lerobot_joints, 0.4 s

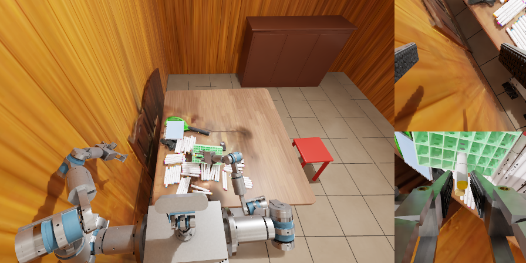R joints 127 -89 -100 -89 29 83 93, 572 -79 163, 54 47 -70, -76 -7 -64, 22. L joints 96 -107 -60 -114 -48 -47 -90, 456 370 459, 56 -2 -83, -51 -79 -32, 93. Camera -125 -38 1325, 62 -4 -78, -7 -100 -1
{"right_j1.pos": 126.9, "right_j2.pos": -88.7, "right_j3.pos": -99.6, "right_j4.pos": -88.6, "right_j5.pos": 28.7, "right_j6.pos": 83.3, "right_j7.pos": 92.8, "right_grip.pos": 23, "left_j1.pos": 96.3, "left_j2.pos": -107.5, "left_j3.pos": -59.7, "left_j4.pos": -114.2, "left_j5.pos": -48.3, "left_j6.pos": -46.5, "left_j7.pos": -89.9, "left_grip.pos": 99}

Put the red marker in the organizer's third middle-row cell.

{"right_j1.pos": 125.8, "right_j2.pos": -85.6, "right_j3.pos": -98.5, "right_j4.pos": -95.7, "right_j5.pos": 32.0, "right_j6.pos": 88.4, "right_j7.pos": 90.3, "right_grip.pos": 24, "left_j1.pos": 96.3, "left_j2.pos": -107.6, "left_j3.pos": -59.9, "left_j4.pos": -114.6, "left_j5.pos": -48.5, "left_j6.pos": -46.2, "left_j7.pos": -89.7, "left_grip.pos": 99}
